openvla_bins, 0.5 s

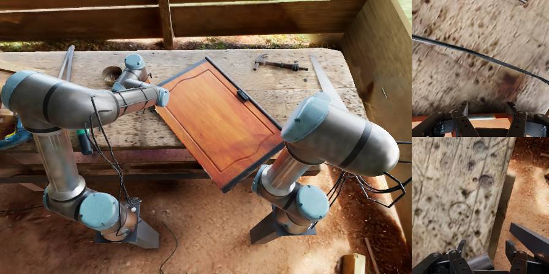R 428 9 1206, -2 47 88, 27 85 -45, 66. L -293 -162 1284, -1 46 89, -56 -73 38, 66. Camera 1074, 1 -47 -88

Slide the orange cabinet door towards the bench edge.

111 128 128 128 133 137 191 128 124 130 128 130 133 191
